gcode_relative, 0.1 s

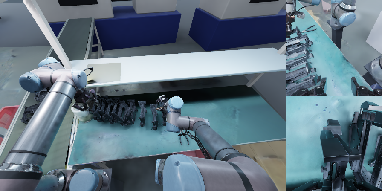R 442 -195 136, 42 3 -91, 7 100 7, 17. L 338 259 363, -29 -49 -82, -86 50 0, 49. Camera -49 -9 926, 64 -3 -77, -5 -100 0

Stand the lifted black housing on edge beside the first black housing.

T1 G91 G1 X0.0 Y0.1 Z-1.2 A0.0 B0.0 C0.0 S0.0
T2 G91 G1 X0.0 Y0.0 Z0.0 A0.0 B0.0 C0.0 S48.7
